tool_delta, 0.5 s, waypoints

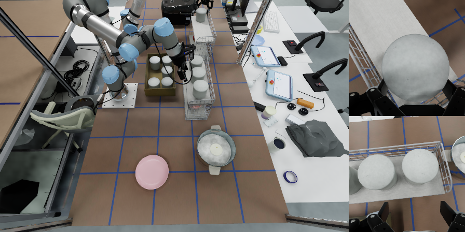R 66 672 651, 37 93 -3, -7 0 -100, 87. L 243 755 1485, -18 93 -33, -87 0 49, 87. Camera 1008, -1 87 49, 100 1 0

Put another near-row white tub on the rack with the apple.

R500500500500500500501 L496499434500500500501
